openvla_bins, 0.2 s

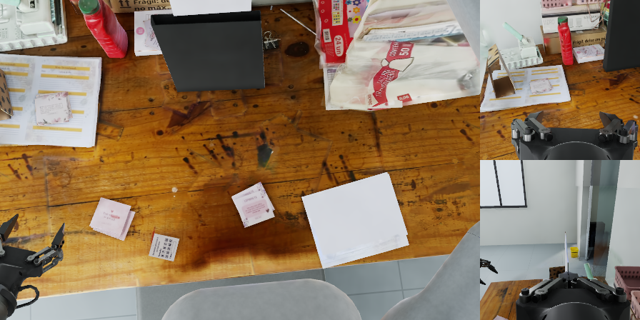R 6 -310 930, -96 10 27, -3 -97 24, 1. L -371 114 1119, 15 -63 76, 98 18 -4, 89. Camera 1314, 0 -25 -97

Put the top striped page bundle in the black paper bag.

127 128 130 126 126 127 0 128 128 128 128 128 128 255
